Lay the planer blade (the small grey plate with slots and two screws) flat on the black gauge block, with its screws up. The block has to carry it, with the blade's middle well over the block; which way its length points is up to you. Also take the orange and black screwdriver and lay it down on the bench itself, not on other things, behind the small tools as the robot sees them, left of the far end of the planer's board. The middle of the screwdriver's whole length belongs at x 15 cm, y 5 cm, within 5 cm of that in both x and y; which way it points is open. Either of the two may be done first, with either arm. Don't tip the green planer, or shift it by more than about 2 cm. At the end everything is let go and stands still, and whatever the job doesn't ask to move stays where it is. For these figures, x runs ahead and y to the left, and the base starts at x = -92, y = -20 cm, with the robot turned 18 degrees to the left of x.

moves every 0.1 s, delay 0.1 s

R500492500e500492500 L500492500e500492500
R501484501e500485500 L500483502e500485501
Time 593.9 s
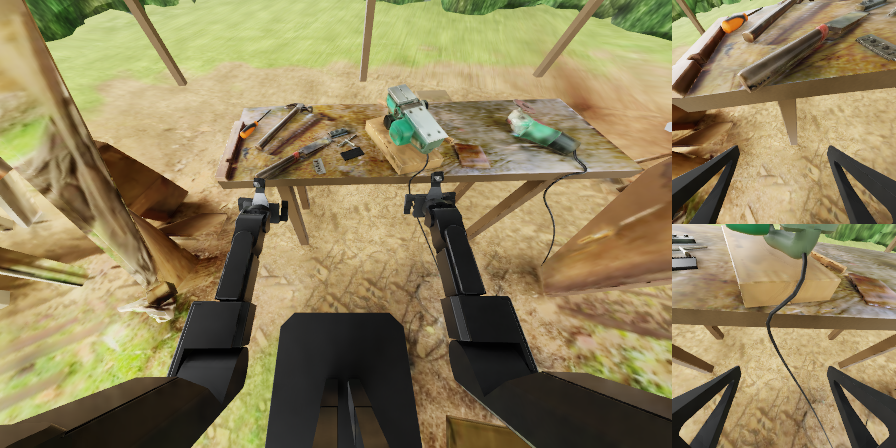C560 R573628353509553585599488497099e579606235 L442632349493556583599513500099e434607233

R501477501e500479500 L500476502e500479501
R501472500e500474500 L500471501e500474501
R501468500e500469500 L500467501e500469501
R501465501e500466500 L500464501e500466501
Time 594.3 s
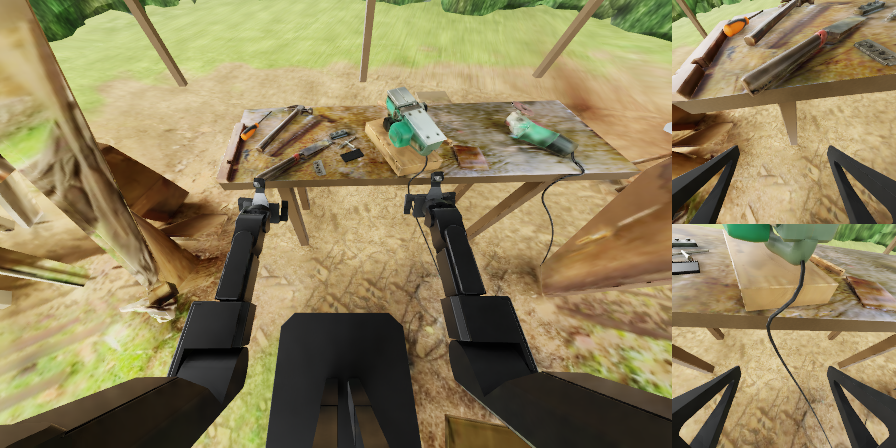C560 R573628353509553584599488497099e579607235 L442632349493556583599513500099e434607233

R501460501e500462500 L501461502e501462501
R500458501e499458500 L501456503e501458501
R500457502e499454500 L500455503e501454501
R501457502e499450500 L500455502e501450500
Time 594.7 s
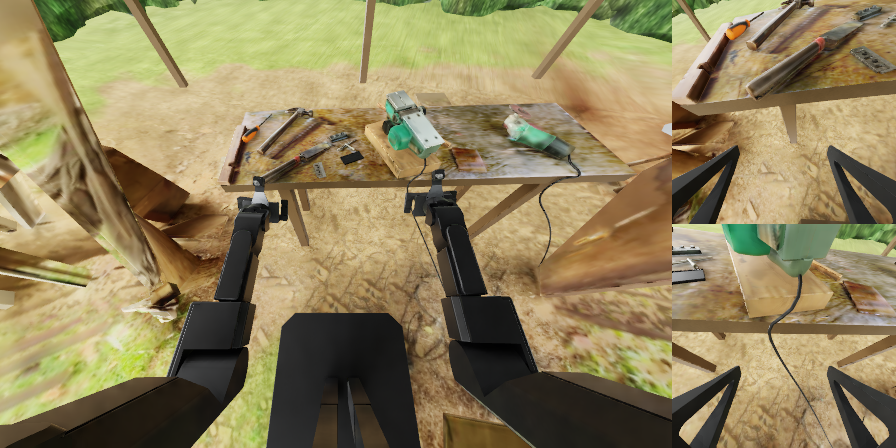C560 R573626352509554584599489497099e579606235 L442630349493557582599513500099e434607233

R502456502e499446500 L500456502e502446500
R502455503e497442499 L502456503e503443500
R502455503e496439499 L503456503e505439500
R502456504e495436499 L503455504e506436500
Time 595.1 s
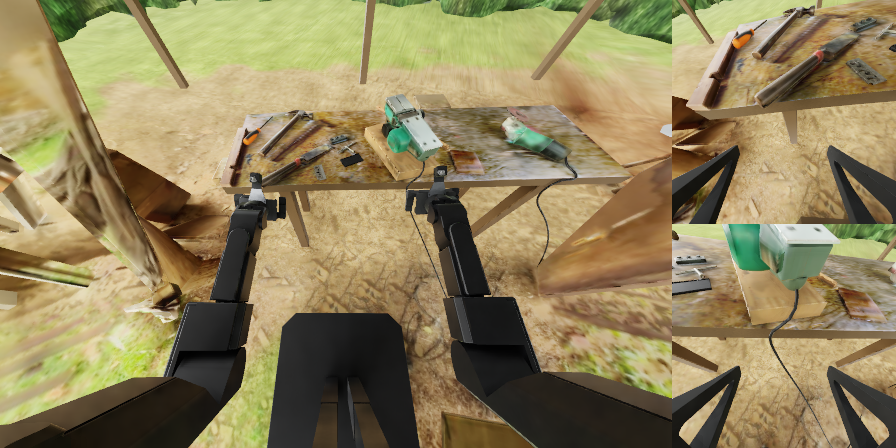C560 R573623352509554583599489497099e580606235 L442627348492557582599513500099e433607233

R502462504e495439499 L502461504e506439500
R502468505e493443499 L502468505e507443500
R502473504e493446499 L502473504e508446500
R502476503e493449499 L502476503e508449500
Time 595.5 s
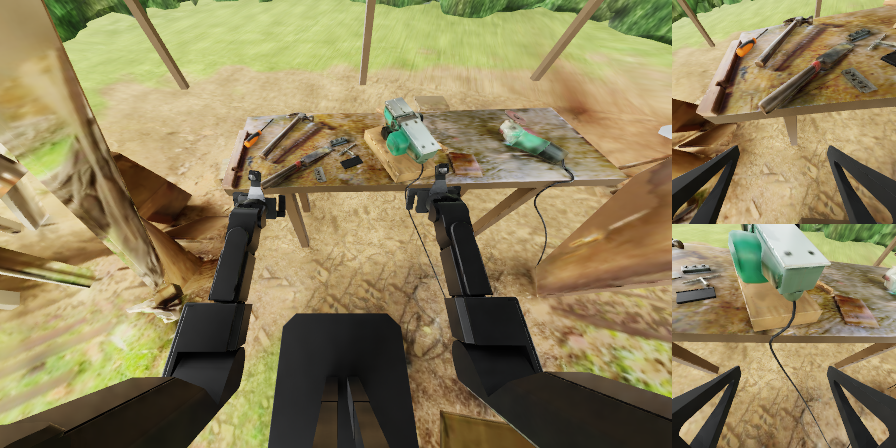C560 R572621352509553584599489497099e580606235 L442624349493556583599513500099e432606233

R502479502e493452499 L501479502e507452500
R501480502e493455499 L500481502e507455500
R502481501e494458499 L500482502e506458500
R502482501e494460499 L501482501e506460500
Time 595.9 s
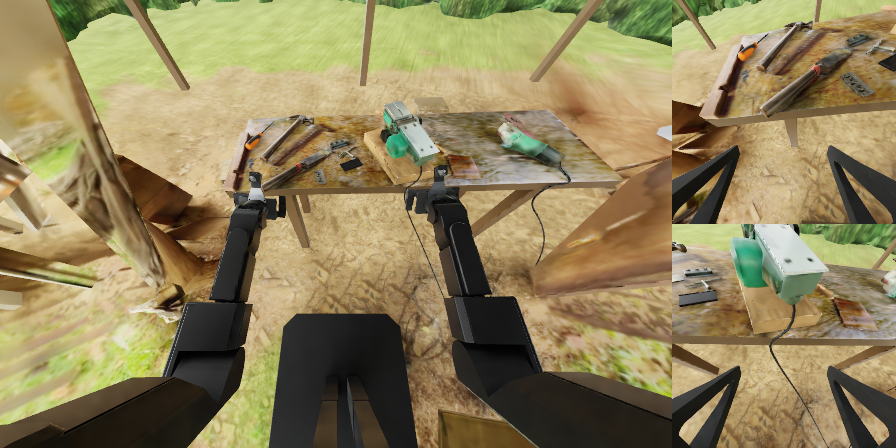C560 R573622352508552585599489497099e580606235 L442626349493555583599513500099e432606233

R502482501e494463499 L501482501e506463500
R501483500e494466499 L502482501e506466500
R500483500e494469499 L502482501e506469500
R500483500e495472499 L501482501e505472500
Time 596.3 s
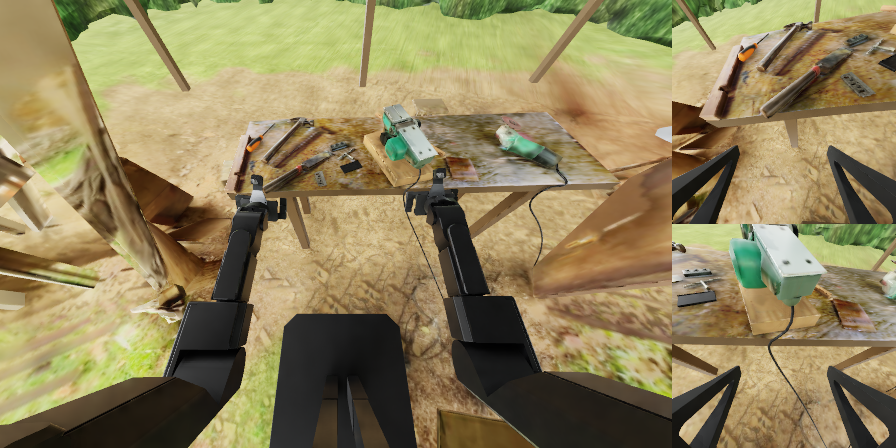C560 R573625353508552585599488497099e580606235 L442629349493555583599513500099e433607233

R500483500e496475500 L500482501e504475501
R500483499e497478500 L500482501e503478501
R500483500e498480500 L500482501e503480501
R500484500e498483500 L501484501e503483501
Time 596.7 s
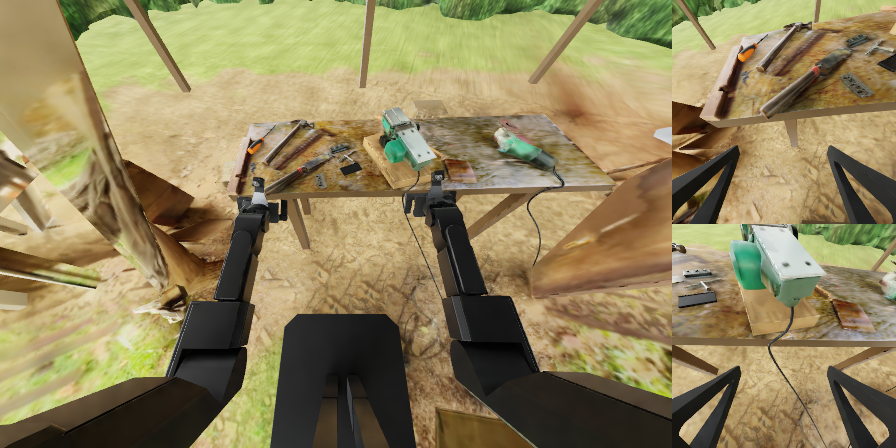C560 R573627353509552585599488497099e579606235 L442631349493555583599513500099e433607233

R500487500e498486500 L500487501e502486501
R500490500e498489500 L500489501e502489501
R500493500 L501492501
R499495501 L501494502
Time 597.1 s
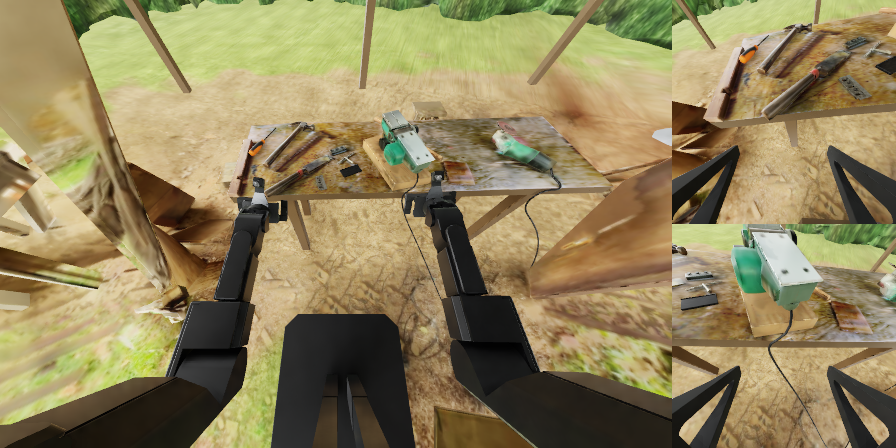C560 R573628353509553584599488497099e579606235 L442631349493556583599513500099e434607232

R499497501 L501497502
R499497501 L501497502
R499497500 L501497502
R499497500 L501496501
R499497501 L501496501
R499496501 L501497501
R499497501 L501497502
R499497501 L501497502
R499497501 L501498501
R499497501 L501498500
R501491497 L504498489497499499500
R503485493 L507499478494497498500
R506474489 L513497463492496496492
R510472483 L517500451489495495492
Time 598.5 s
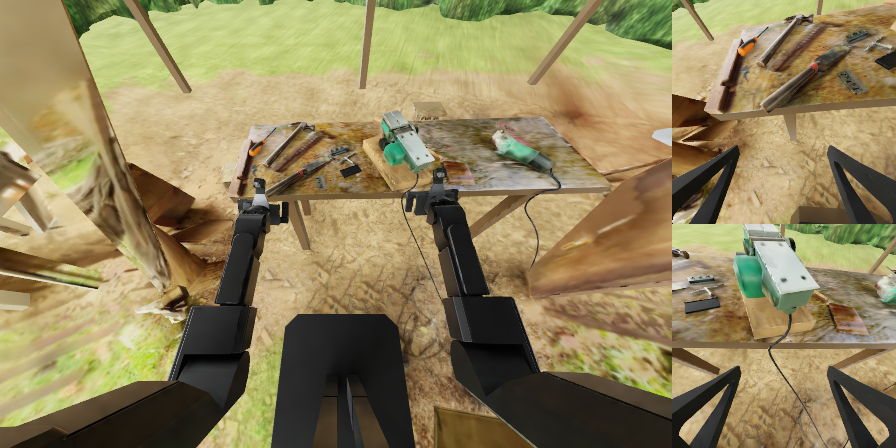C560 R573624352509553584599489497099e580606234 L444632344492562578599512501097e436607229

R512468482 L518496448489494496490
R515466483 L518494450489495495494
R513465484 L520492452490495495491
R512467483 L518494451489495496494
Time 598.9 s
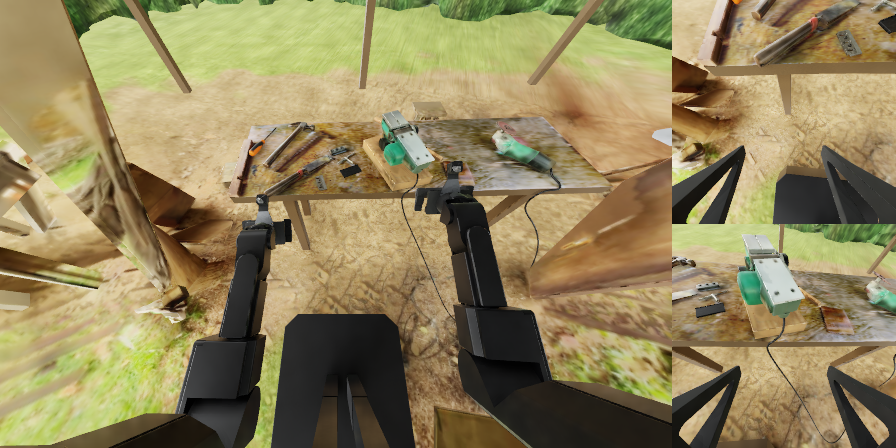C560 R576613346508554584599490497099e582606230 L449633323489577563599507509084e443608216

R512468482 L523496450489496494491
R513467482 L521495451489496495494
R512466483 L521496450489495495491e507493471
R512466483 L521495451489495495494e504492472
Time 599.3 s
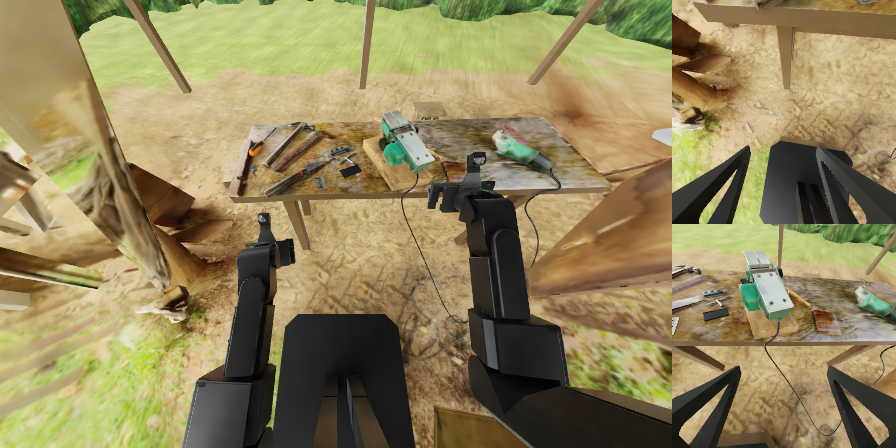C560 R579601339508554584599490497099e586605227 L456633302489588546598503517072e451607204

R512467483 L521496450488498496491
R512467482 L518496450489496495494
R508479489 L516497470494497496500
R505490495 L508497491e500497494
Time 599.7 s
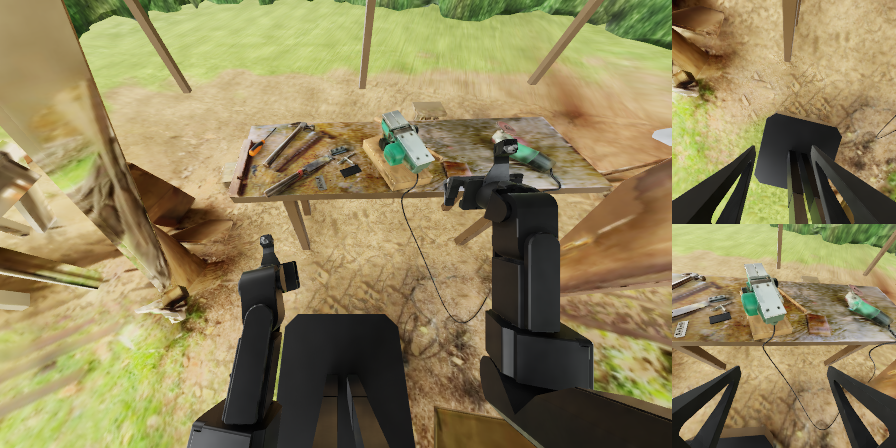C560 R582589334508553584599490497099e589604226 L462633283491595529597502524062e454604194

R502500497 L502496502e493500502
R502501497 L502496503
R502501497 L500496503
R502501497 L501496503
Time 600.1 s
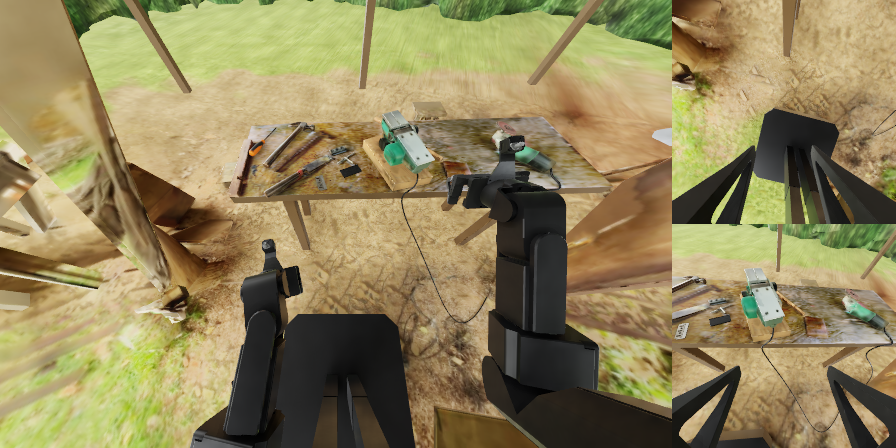C560 R583588333509552585599489497099e590603226 L463633281492596528597501525062e455604192

R502500498 L501496503
R502499499 L501496503
R502499500 L500496503
L500496503
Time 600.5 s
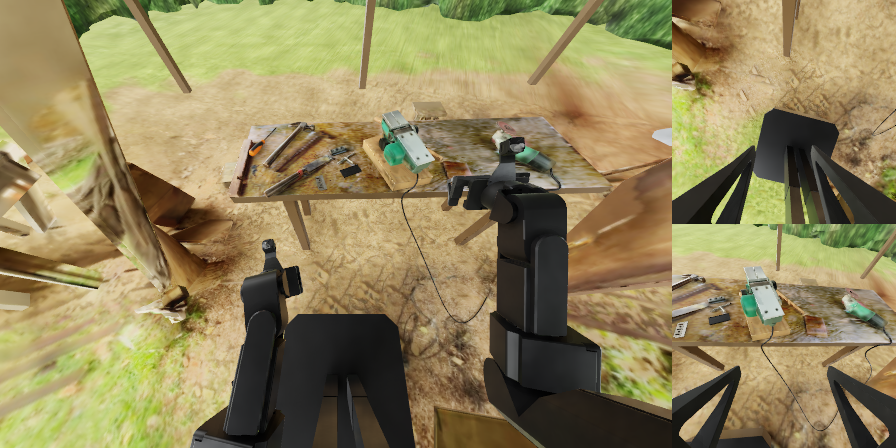C560 R583588333509553585599489497099e591603225 L464633281492596528597501525062e455604192

L500496503
L500496503
L500497503
L500497503
L500497503
L500497503
L500497503
L500497503
L500497502
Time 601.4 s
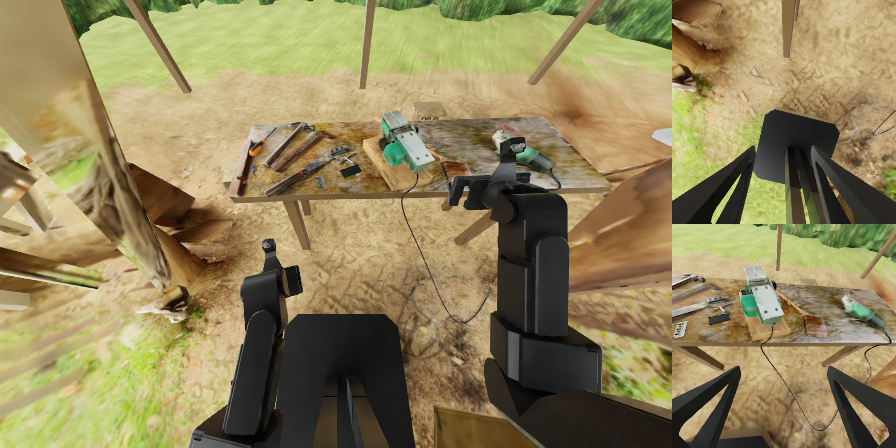C560 R583588333509553585599489497099e591603225 L463633281492596528597501524062e454604192

L500498501
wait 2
B505499501
B510498501
B515497501
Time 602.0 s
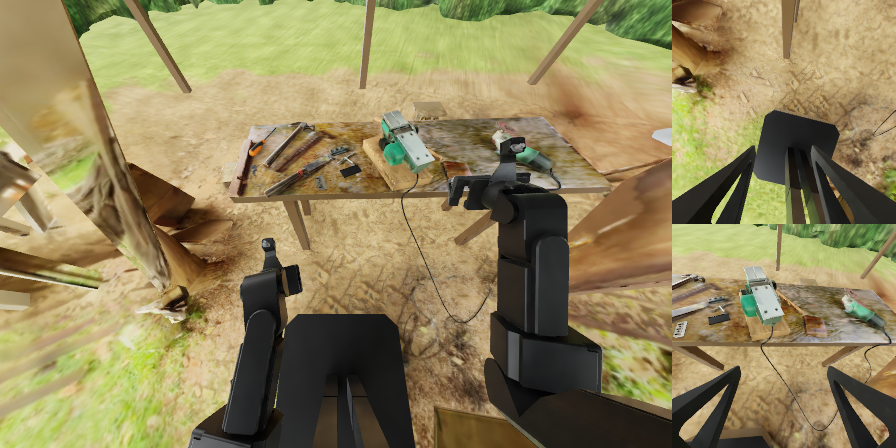C560 R583588333509553585599489497099e591603225 L463632282492595529597501524062e454604193

B518496500
B520496500
B520495500
B520495500
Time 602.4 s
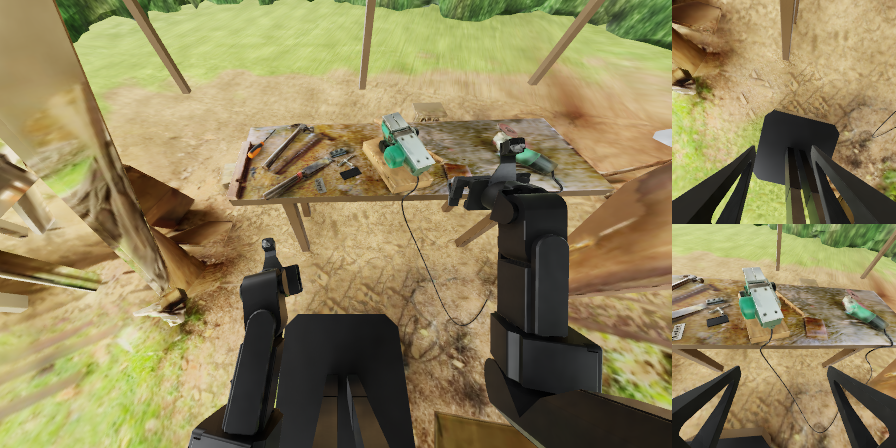C560 R583589333509553585599489497099e591603225 L463632282492595529597501524062e454604192

B520495500
B520495500
B520495500
B519495500
